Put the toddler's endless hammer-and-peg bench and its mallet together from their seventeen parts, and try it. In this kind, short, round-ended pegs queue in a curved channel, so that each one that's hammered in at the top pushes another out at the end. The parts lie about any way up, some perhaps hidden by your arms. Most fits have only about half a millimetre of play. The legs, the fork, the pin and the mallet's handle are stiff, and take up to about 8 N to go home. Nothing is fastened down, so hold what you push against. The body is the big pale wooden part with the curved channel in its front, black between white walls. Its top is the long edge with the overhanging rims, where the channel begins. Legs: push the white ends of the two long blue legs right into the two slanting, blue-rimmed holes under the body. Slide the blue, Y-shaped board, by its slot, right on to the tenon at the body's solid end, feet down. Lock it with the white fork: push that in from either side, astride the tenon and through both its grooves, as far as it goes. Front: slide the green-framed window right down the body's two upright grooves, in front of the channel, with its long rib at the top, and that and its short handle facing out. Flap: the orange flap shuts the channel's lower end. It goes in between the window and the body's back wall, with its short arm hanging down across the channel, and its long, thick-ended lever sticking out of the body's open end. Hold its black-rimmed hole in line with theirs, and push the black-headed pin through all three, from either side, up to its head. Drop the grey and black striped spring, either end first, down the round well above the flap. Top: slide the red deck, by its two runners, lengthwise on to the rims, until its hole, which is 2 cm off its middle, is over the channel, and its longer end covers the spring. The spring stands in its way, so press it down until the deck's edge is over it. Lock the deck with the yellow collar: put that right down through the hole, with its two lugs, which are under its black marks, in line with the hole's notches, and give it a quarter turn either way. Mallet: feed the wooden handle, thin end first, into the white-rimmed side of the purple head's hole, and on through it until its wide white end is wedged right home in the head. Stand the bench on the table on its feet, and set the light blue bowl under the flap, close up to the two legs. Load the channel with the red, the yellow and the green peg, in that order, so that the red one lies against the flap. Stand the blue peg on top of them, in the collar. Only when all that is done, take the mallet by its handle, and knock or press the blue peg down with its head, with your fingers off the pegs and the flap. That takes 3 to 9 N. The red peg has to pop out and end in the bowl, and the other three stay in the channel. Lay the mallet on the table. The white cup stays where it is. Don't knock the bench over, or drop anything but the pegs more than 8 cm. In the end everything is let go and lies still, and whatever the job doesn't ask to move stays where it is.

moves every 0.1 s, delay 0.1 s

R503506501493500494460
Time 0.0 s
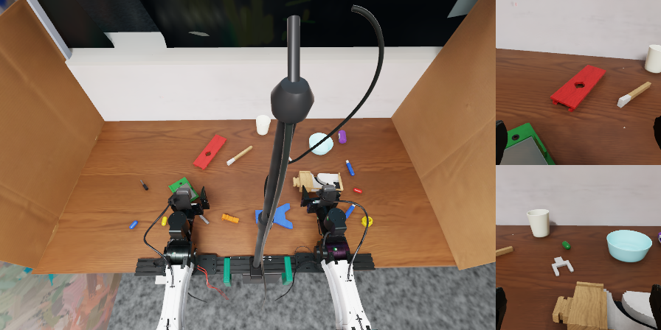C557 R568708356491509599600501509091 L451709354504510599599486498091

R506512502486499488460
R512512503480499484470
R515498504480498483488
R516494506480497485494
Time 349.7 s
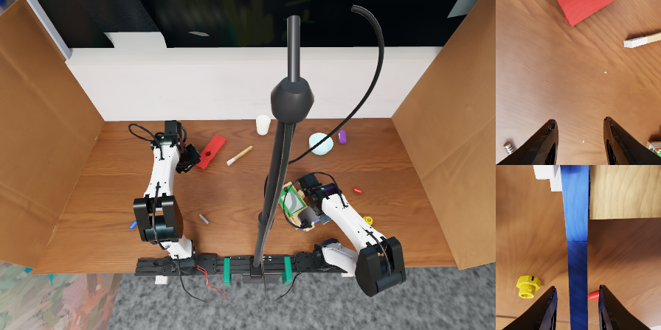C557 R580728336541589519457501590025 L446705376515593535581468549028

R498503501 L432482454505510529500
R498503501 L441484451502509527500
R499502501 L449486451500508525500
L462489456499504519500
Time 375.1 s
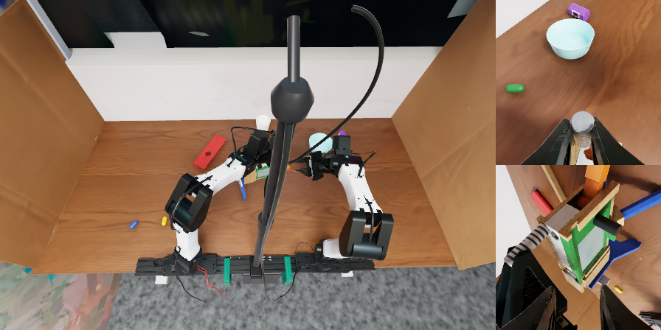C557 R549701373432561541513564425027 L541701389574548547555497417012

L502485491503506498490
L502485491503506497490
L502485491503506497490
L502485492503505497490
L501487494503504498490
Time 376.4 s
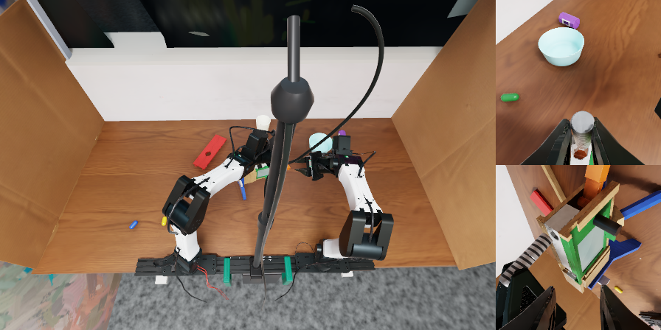C557 R549701373432561541513564425027 L541698386577545544551499414012

L500499502
L500499502
L500499502
L500499502
L500499502
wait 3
L500500500498500504490
L498501500497500509490
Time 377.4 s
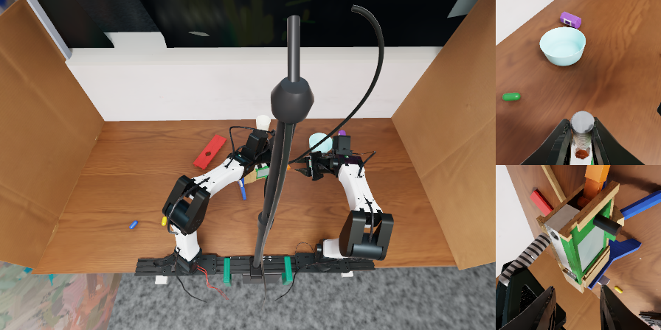C557 R549701373432561541513564425027 L541698386576548544551498414012

L500499502499500507490
L502499503501501503490
L502505502
L502509500
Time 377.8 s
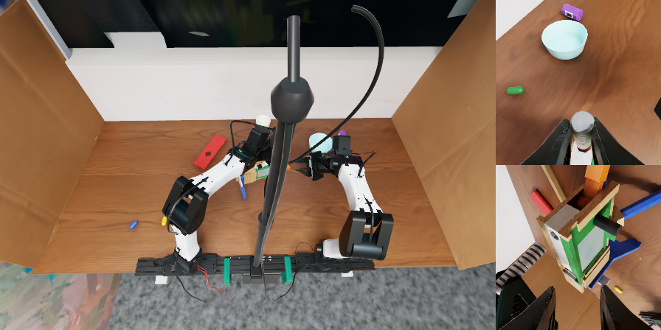C557 R549701373432561541513564425027 L540696386574551544551500414012

L502509501
L502509501
L502508501
L502508501
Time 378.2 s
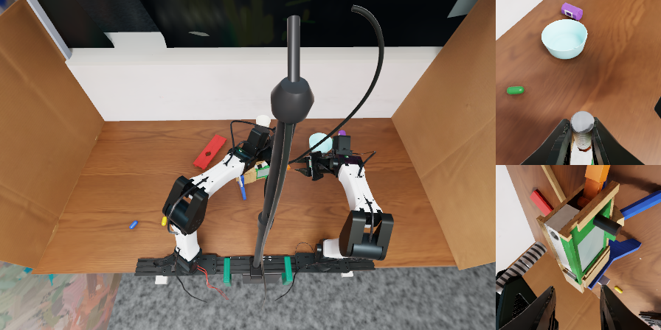C557 R549701373432561541513564425027 L540696386574552544551501414012

L501506500
L501503499
hold
hold
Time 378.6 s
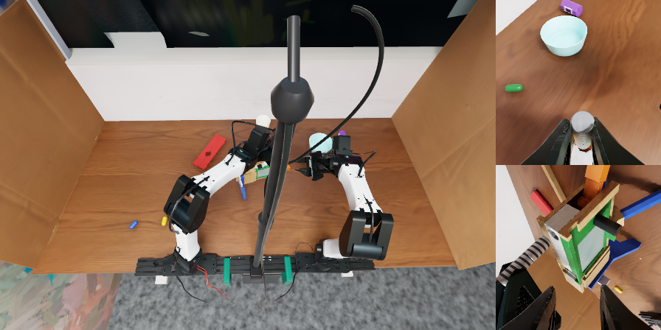C557 R549701373432561541513564425027 L541697386573552543551500414012

L500504499
L500506499
L500508499
L500511499
L498512499
L496514499498500501490
L497515498497500502490
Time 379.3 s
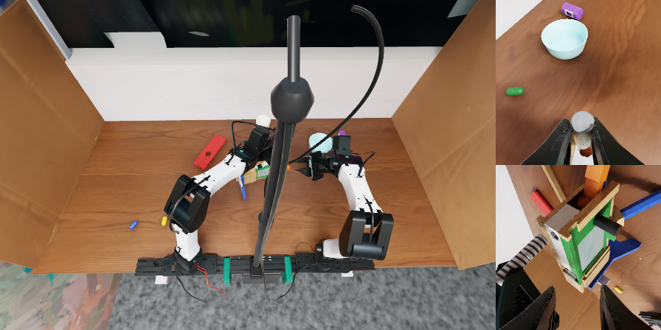C557 R549701373432561541513564425027 L541697387574551544551501414012

L498514498497500502490
L499513497
L499510496
L498509495
